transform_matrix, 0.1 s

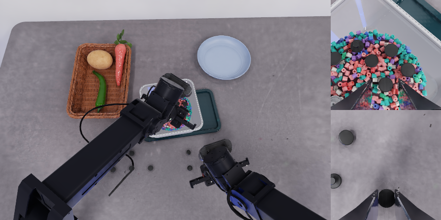R 278 -136 36, 43 13 -89, 30 -95 1, 15. L 441 -36 97, 45 -34 -83, -61 -79 0, 24. Camera 143 4 774, 40 -1 -92, -4 -100 0
right matrix: 0.850 0.297 0.435 0.278 0.269 -0.955 0.128 -0.136 0.453 0.008 -0.891 0.036; gripper: 0.015
left matrix: 0.655 -0.610 0.446 0.441 -0.507 -0.792 -0.340 -0.036 0.561 -0.003 -0.828 0.097; gripper: 0.024

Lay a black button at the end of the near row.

right matrix: 0.850 0.297 0.435 0.278 0.268 -0.955 0.128 -0.136 0.454 0.008 -0.891 0.036; gripper: 0.000
left matrix: 0.655 -0.612 0.444 0.443 -0.505 -0.791 -0.346 -0.037 0.562 0.002 -0.827 0.095
